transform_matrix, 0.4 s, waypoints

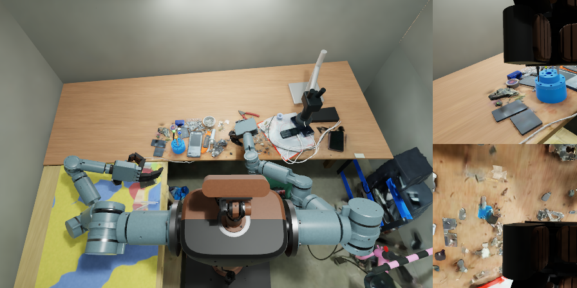R 557 -90 30, -25 -23 -94, -93 35 16, 97, tips -76 -59 118, -106 -173 114, -78 -178 112, -14 -82 62, 5 -92 53. L 366 424 128, 94 4 -35, 3 -100 -1, 147, tips -81 47 121, -118 210 87, -92 222 82, -12 82 61, 8 92 53. Camera -181 35 1255, 50 1 -87, 0 -100 -2
right matrix: -0.289 -0.925 -0.246 0.557 -0.911 0.345 -0.227 -0.090 0.294 0.158 -0.942 0.030; gripper: 0.097; thumb: -0.076 -0.059 0.118; index: -0.106 -0.173 0.114; middle: -0.078 -0.178 0.112; ring: -0.014 -0.082 0.062; little: 0.005 -0.092 0.053
left matrix: 0.347 0.033 0.937 0.366 -0.002 -0.999 0.036 0.424 0.938 -0.014 -0.347 0.128; gripper: 0.147; thumb: -0.081 0.047 0.121; index: -0.118 0.210 0.087; middle: -0.092 0.222 0.082; ring: -0.012 0.082 0.061; little: 0.008 0.092 0.053

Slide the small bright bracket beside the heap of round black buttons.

right matrix: -0.447 -0.850 -0.279 0.538 -0.847 0.503 -0.171 -0.081 0.286 0.160 -0.945 0.029; thumb: -0.075 -0.059 0.118; index: -0.108 -0.177 0.112; middle: -0.077 -0.177 0.113
